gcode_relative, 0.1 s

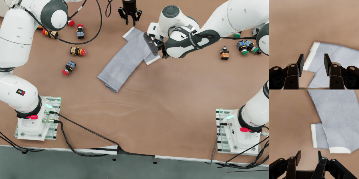R 343 -109 80, 1 -1 -100, 87 48 0, 50. L 547 73 50, -25 -7 -96, -25 -96 14, 42. Camera -303 15 1217, 35 1 -94, 6 -100 1

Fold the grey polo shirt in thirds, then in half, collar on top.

T1 G91 G1 X-2.2 Y3.3 Z-2.7 A-0.3 B0.0 C1.0 S47.7
T2 G91 G1 X-1.3 Y0.1 Z-0.9 A0.1 B-1.8 C-3.6 S42.1
